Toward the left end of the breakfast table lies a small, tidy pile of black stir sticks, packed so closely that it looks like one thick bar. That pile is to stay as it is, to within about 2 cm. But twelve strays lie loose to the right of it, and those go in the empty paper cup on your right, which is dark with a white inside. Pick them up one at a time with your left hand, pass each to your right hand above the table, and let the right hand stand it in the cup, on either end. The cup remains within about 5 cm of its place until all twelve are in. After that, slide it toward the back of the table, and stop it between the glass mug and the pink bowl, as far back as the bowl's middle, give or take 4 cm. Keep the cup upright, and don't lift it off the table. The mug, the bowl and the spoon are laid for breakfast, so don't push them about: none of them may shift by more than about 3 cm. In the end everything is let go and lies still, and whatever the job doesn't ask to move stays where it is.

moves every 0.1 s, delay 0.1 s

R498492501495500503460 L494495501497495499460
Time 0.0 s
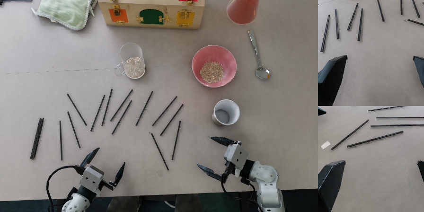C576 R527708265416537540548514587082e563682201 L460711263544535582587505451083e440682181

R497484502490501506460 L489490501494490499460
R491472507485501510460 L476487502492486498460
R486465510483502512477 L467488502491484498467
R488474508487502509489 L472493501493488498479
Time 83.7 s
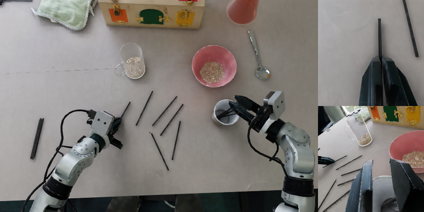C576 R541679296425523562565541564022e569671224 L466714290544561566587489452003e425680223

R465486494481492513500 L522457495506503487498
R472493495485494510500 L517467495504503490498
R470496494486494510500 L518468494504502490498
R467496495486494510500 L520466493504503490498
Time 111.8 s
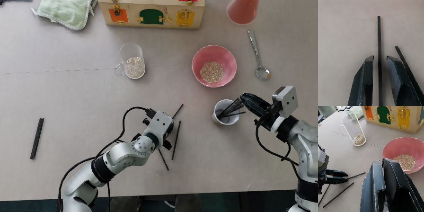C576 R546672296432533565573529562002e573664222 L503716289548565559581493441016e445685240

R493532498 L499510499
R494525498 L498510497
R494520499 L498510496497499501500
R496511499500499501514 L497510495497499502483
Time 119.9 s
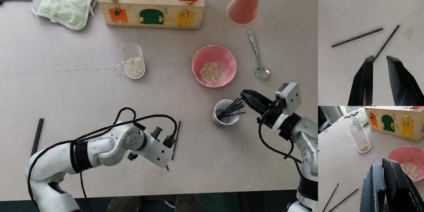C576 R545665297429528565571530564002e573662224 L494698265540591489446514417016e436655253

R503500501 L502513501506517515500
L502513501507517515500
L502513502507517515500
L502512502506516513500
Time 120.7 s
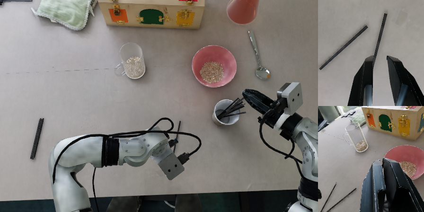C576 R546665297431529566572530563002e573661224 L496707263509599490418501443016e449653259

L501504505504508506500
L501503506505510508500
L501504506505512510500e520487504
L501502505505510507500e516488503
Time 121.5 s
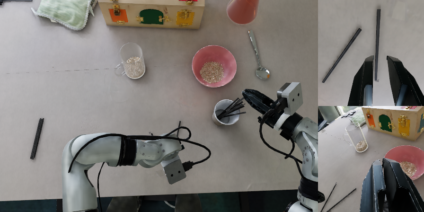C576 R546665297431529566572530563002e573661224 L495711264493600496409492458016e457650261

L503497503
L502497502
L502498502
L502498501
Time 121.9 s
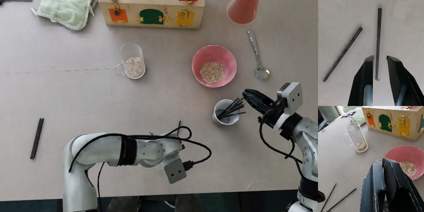C576 R546665297431529566572530563002e573661224 L496710264493600497409492458016e457650261

hold
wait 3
L499505500
L499509500
R499510499 L498515500500499500500
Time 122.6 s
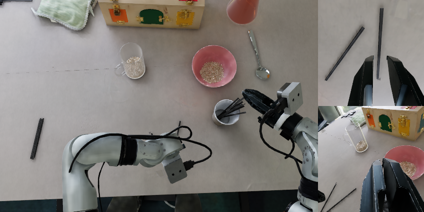C576 R546665297431529566572530563002e573662224 L496710264493600497409492458016e457650261

R498519498 L497517500
R496530498 L497517502
R495533498 L497515502
R494535498 L498511501
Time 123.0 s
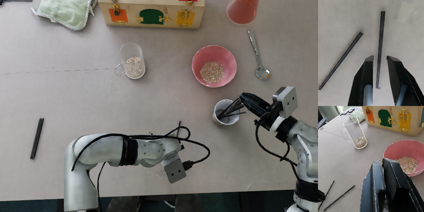C576 R545672296431529566572530562002e573665222 L496715264493600495410492457016e457653261

R494534498 L498508501
R495527498 L498505500
R496522498 L498504500
R497513498501499500514 L498504500501500500483
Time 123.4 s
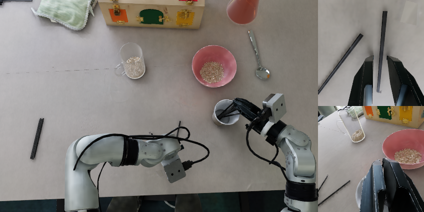C576 R544682296431529567573529562002e571670220 L496717264493600496410492457016e458654260

R497507499500499501511 L498504500501500500483
R498504499500499501508 L497504500500500501494
R498504499 L498504500
R497503498 L498504500
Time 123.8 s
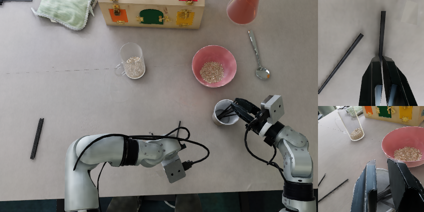C576 R544684296431528567573529563012e570671220 L496717264494600496410493458003e458654260

R497503498 L498504500
R498497498501499502500 L498499500499496498498
R498492499502498503500 L498495500497493496498
R496486497504497504515 L499487502495489493498
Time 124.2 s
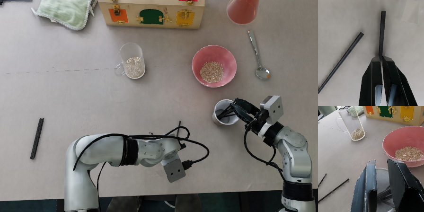C576 R543684295430528566572529563012e570671220 L495717265494600496411493456003e457654260

R494480497506497505515 L502479502493489491498
R489477493507497506509 L502475505493488490498
R485479490506497507500 L503473507492488490498
R481483487506497507500 L503472510493488490498
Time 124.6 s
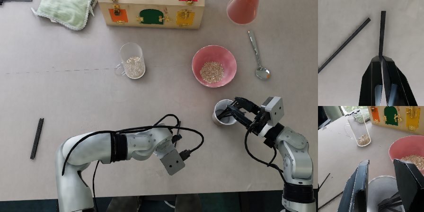C576 R541679294427521565568528567027e570672219 L495711267505599490418498444003e452652260

R479486486506497507500 L503471513493488490498
R478490485506497506500 L503471514493488490498
R478491486507497506500 L503472514493488490498
R478493486507497506500 L502472514494487490498e494486498
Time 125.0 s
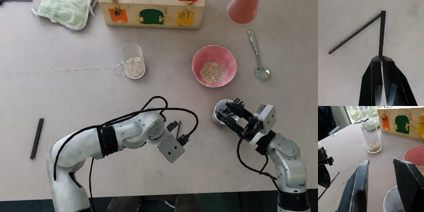C576 R533676289424513563564528572027e569675215 L496702271517597483427501432003e448649259

R478495485507497506500 L502471515494487490498e495486498
R478496485506497506500 L502472515493487490498
R477498485506496505500 L502474514492487490498
R477498485506496505500 L502471515493487489498
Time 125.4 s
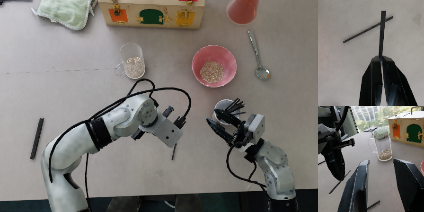C576 R526674285421502561559527576027e567679211 L496693276530593479438502421003e447646259

R479498485505497504500 L502472515494488490498
R485499489504498503500 L501479511496492492498
R487497491503498502500 L501482509497493494498
R488497492503498503500 L502483507497494494498e500489499
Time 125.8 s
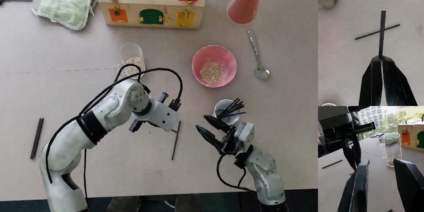C576 R520673281419495558556525579027e564682209 L497686281541588477449502414003e446644259

R488497492502498503500 L501484507497493495498e500488499
R490498493502498502500 L500488506497494495498
R492499494 L500492504497496496498
R492497494502498503500 L501489506497494495498
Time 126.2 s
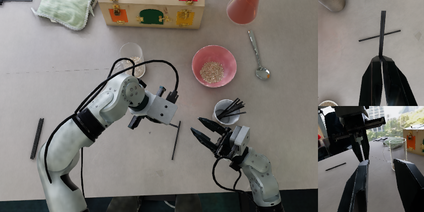C576 R516672279418491556553523582027e563683208 L497682282547585477455500411003e446642258

R491495493503498504500 L501485507496491493498
R493496494502498503500 L502487505497493494498
R495499496 L501491503498496496498
R497501498 L501495501
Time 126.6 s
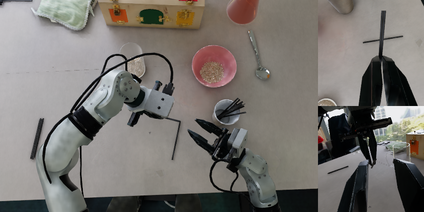C576 R514670278418486555552522583027e562684208 L497679284553582478462499407003e446642258

R498501498 L501495500
R498501498 L501496500
R498501498 L501496500
R498502499 L501497500
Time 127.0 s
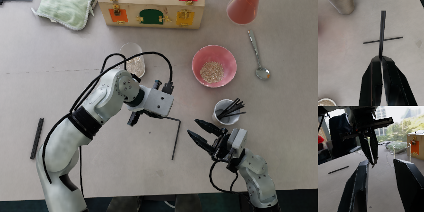C576 R514670278417486555551522583027e562684208 L497679285554581478463499407003e446642258

R499502499 L500497500
hold
hold
hold
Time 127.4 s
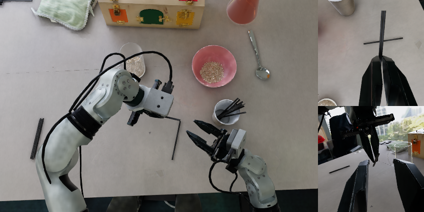C576 R514670277417487554551522583027e562684208 L497678285554581478463499407003e446641258

hold
R487502507499499501500
R473504514
R476505512499498501500
R478507510
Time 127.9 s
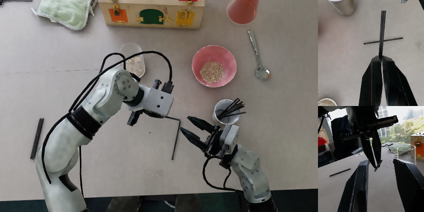C576 R509670280417485553549523584027e559686212 L497678285554581478463499407003e446641258

R479505511
R483502509499500499473
R492503504499500499473
R499503501499500499485
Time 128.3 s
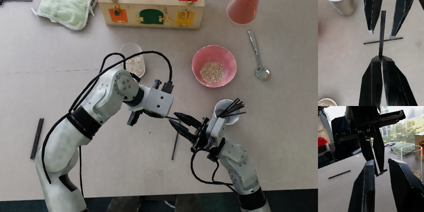C576 R503671283416485553549524584009e556687217 L497678285554581478463499407003e446641258

hold
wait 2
R502501500498501498497 L499498500502505501515
R504500499497501496497 L497496500504509503515
R511498499494501492497 L496499498507516505511e507491501
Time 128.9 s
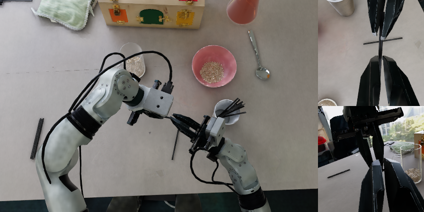C576 R503672284416488553550524583003e557687217 L497677284554581477460500408010e446641258

R518492500493502492497 L494505496509518507500e506491501
R525489502492502491497 L498515492508521508500
R530487505492502491497 L503521488507522508500
R533486508491502491497 L505524489509522508500
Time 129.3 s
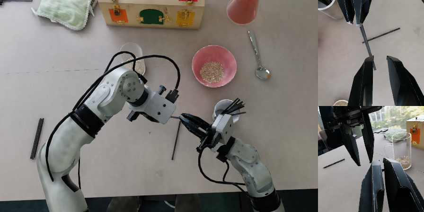C576 R509671284417503556555525580003e563681218 L497678283544586474441506419016e448639258

R534486509491503491497 L504526490509521508500
R535487510491503491497 L505527491509521508500
R535488511491503491497 L506526491509522508500
R535489512491503491497 L505526492509522508500e514500503
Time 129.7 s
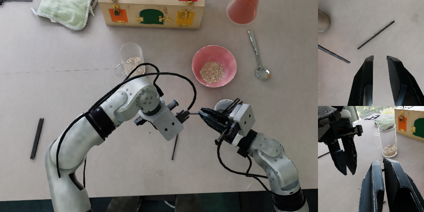C576 R521668287421521557561525575003e570671221 L500685278530592474421508439016e452640259

R535490512490503491497 L505526492509522508500e515500503
R536491512490503491497 L505527492509521508500
R536494512490503491497 L505527493509521508500
R537498512490504490497 L505526493510521508500
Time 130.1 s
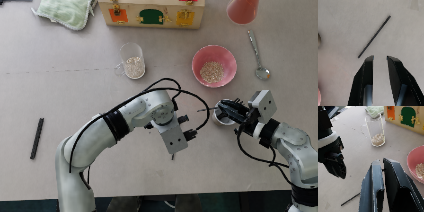C576 R532665290425536556565526571003e573661224 L503693275517596478408508462016e457641260

R537500512491504490497 L504526494509521508500
R527501508493503493497 L501519496506514506500
R522505506493504493497 L501519497506514505500
R518506504494503493497 L501520498507514506500
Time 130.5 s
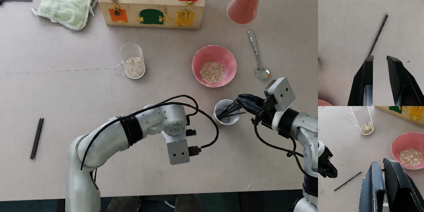C576 R542665293431550553570526567003e574652228 L505699272507599485401504485016e463643261

R516502503496503494497 L501518497506513505500
R511500502498502497497 L500516498505511505500
R506497501 L499515499505510504500
R504495501 L500516498505511504500
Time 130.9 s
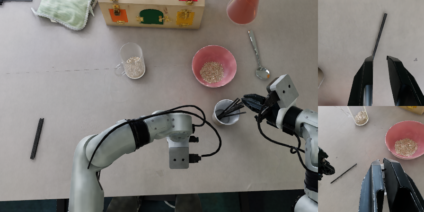C576 R546667294435557551572526564003e573650229 L507704271501600491400501500016e466644260

R503494501 L498514499504509504500
R503494501 L498512498503507504500
R502494502 L498511499503507504500
R501495501 L498512500504509504500
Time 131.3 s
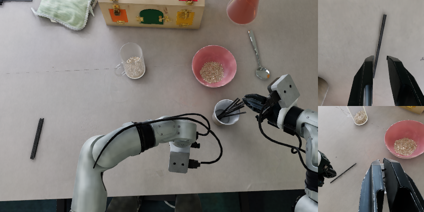C576 R546667294435557551573526563003e573650229 L507707271497600496401498511016e468645260

R501497501 L498513500505511505500
L497511501504509504500
L496507502502505503500
L496505502
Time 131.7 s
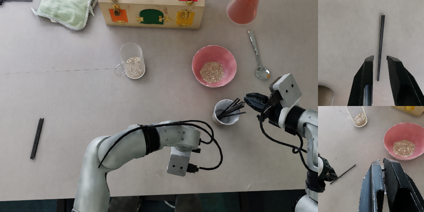C576 R546666294435556552573525564003e573650229 L508709270494600501403494521016e470646260

L497504501
L497504500
L497504500
L498504500
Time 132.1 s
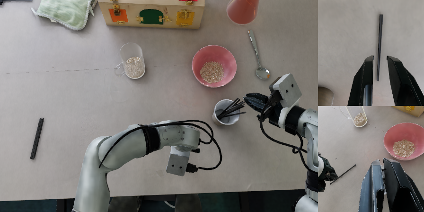C576 R546666294435556552573525564003e573650229 L507710271493600501403493522016e470646260

L499502500
hold
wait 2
L500505503500499500500
L500509505
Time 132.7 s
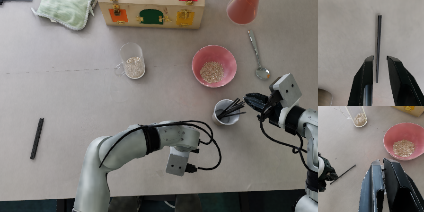C576 R547666294435556552573525564003e573650229 L507711271492600501403492522016e471646260

R498510500 L501513506500499500500
R497519499 L500513506501499500500
R494527500 L500513505
R491529500 L500511504
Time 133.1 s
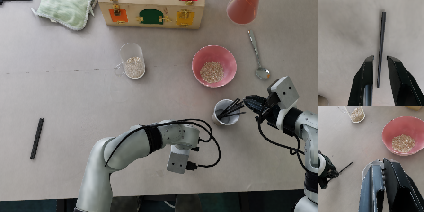C576 R547671293437558552574525562003e574652228 L507715272493600501402493521016e472649259

R489528501 L500508503
R490527501 L499505502
R492520501 L499504501
R494516501 L499504501
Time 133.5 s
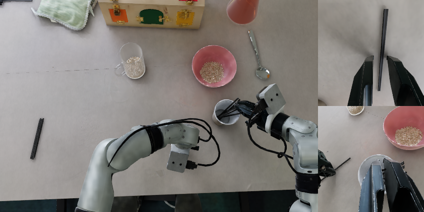C576 R545682293436557551573526563003e573658226 L508717273493600501403492522016e473651259

R496507501501500499514 L499504501500499500483
R497503501501500499510 L499504501500498500483
R497501500500500500507 L497504500500499501494
R498501500 L498504500
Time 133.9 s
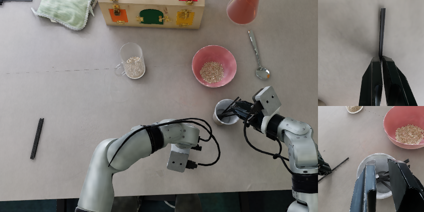C576 R544685293436557552574525563013e573660225 L508717273493600502403493522003e473651259

R498501500 L498504500
R498500500 L498504500
R498496500502499503500 L498500500498493498498
R498492499504498505500 L498496500495488497498
R496485499506498507515 L497489499492482495498
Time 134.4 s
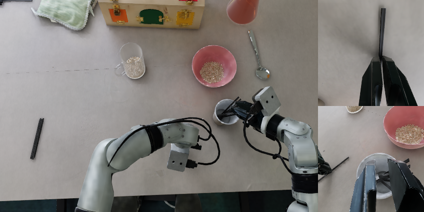C576 R544685293436556553573525563013e573660225 L507717274494600501402494518003e472651259

R494479499508498509515 L499482498490480493498
R488477495508498510509 L498477501490478493498
R485478493509498510500 L500475501490479492498
R481480491509497510500 L500474502491479492498
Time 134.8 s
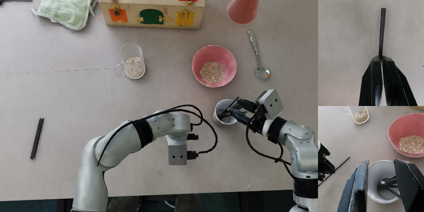C576 R542681292431546555570526566027e574662222 L505712275501600491400500494003e467649260

R480482491510497511500 L499473503491479492498
R478486490510497511500 L499473503491479492498
R478488489510498510500 L498473504490479492498
R478490489509498510500 L498472505490479492498
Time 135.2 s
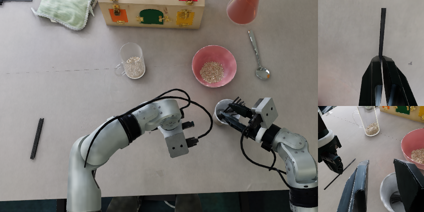C576 R536678289425533557566527570027e573666218 L503704277512598483405505468003e461647261

R478491488509498510500 L498472505491480492498
R478492488509498510500 L497472506491479492498
R479493488509498510500 L497472506491479492498
R479493488509497509500 L498472505491480491498
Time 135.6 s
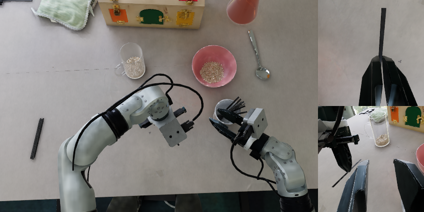C576 R528676285421519559562527574027e571671214 L501696279524594477417507444003e456644260

R480495488509498509500 L498471506491480491498
R479496487509498508500 L498472506491480492498
R480497487508498508500 L499473505492481492498
R485497491506498505500 L500479504494486494498
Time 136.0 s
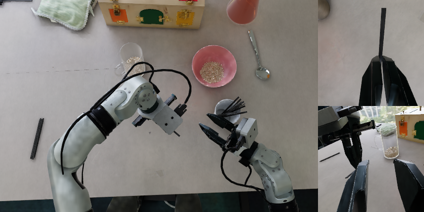C576 R521674282419504559557526578027e568677210 L499689282536590475434506425003e452642260

R487496492504498504500 L500482503495489494498
R488496492503498504500 L502483502496490495498
R488497492503498505500 L500482503496490495498
R490497493503498504500 L501484502497491496498
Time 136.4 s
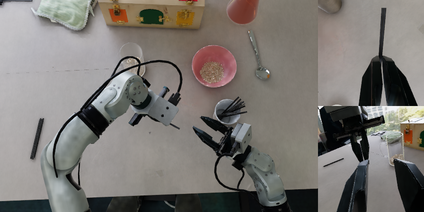C576 R518673280418497558555524580027e566680209 L497684284544586476447503415003e449640259

R492499494502498503500 L502488501498494496498
R491496493504498504500 L502486502496491495498
R490494492505497506500 L501484502494487493498e494489496
R491495493504497505500 L502486502496489494498e496489496
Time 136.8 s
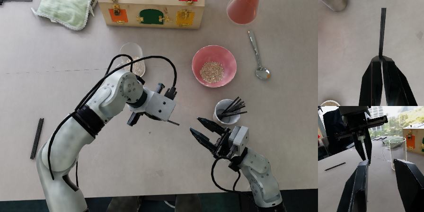C576 R516671279418491557554523581027e564681208 L497681284549584477456500410003e447639258

R494499495502498503500 L501491500498494497498
R496501496 L503497498
R497502497 L502496499
R497502497 L503495500
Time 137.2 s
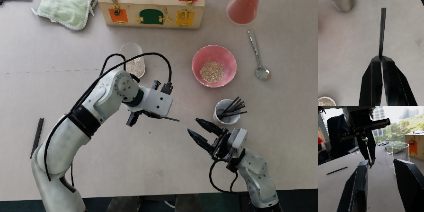C576 R515670278418486556553522582027e563683208 L496679285553582478463499407003e446637257

R497502497 L503495500
R497501497 L502496500
R498500498 L501498500
R498499499
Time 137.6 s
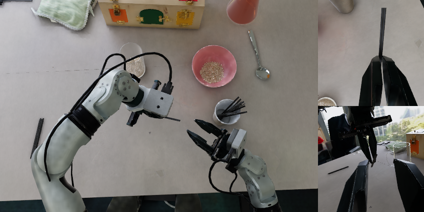C576 R514671278418486555552523583027e563683208 L497679285553582478463499407003e447636257

hold
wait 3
R487502506499499500500
R473504512
R476506511
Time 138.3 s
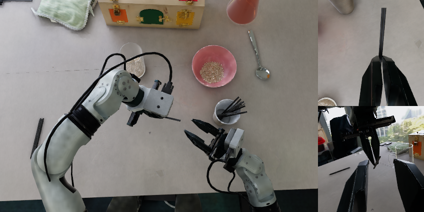C576 R511670278417485554550522584027e562684210 L497678285554582478463499407003e447636257

R480508510
R481506510
R485503508499499500472
R493505504499499499472
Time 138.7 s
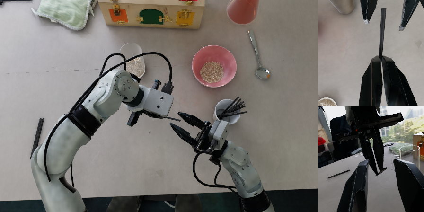C576 R503670282417485553550523584021e559686216 L497678285554582478463499407003e447636257

R499504501499500499485
R499502500
R499502500
R499502500
R503502499497500496497 L496495501500500500515
R507501499494501493497 L491490502500500500515
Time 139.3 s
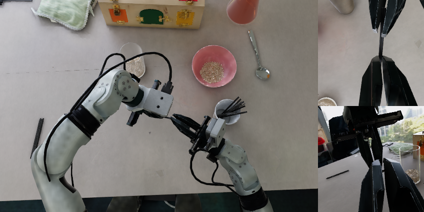C576 R503671283417486554550523583003e559685217 L497678285554582478463499407004e446636257

R520497501490502489497 L481485503500500500511
R530488504489504488497 L473485502
R537485508489504487497 L469489501
R539484510489503489497 L470494500
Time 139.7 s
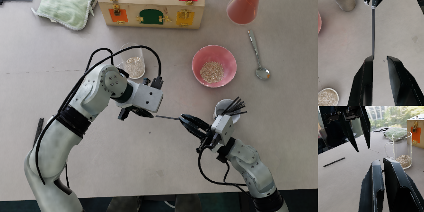C576 R510671284418506556556524579003e565679218 L491673286555581479464500407016e443635256

R539485512490503491497 L472498499
R540486513490503491497 L476501499
R541486515490504491497 L479504499
R540487515491504491497 L482505499
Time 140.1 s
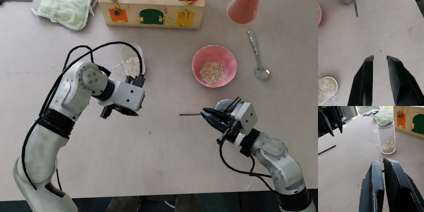C576 R523668287422525557562525574003e572668221 L482671286555581479464501407016e439634253

R539490514491504492497 L488505499e498497497
R535493513491503492497 L494504499e500495498
R532496512492504492497 L498505498
R528497510494504494497 L499505499
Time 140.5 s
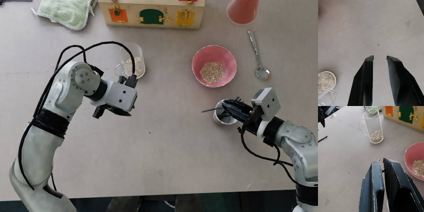C576 R534665291426539555566526570003e574658224 L478671286554582479463500407016e438633253

R522498507496503496497 L499503499
R519498507497503495497 L499502499
R516499506497503495497 L499502499
R515499505497503495497
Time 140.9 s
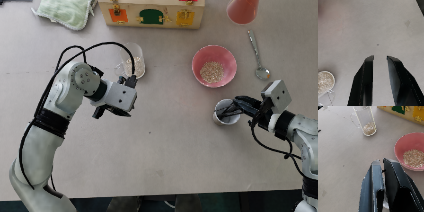C576 R540665292430548553569527567003e574653226 L478672286554581478463500407016e438633253

R514499504497503496497
R514498504498502496497
R513498504498502496497 Le503494500
R513498504498503496497 Le503494499
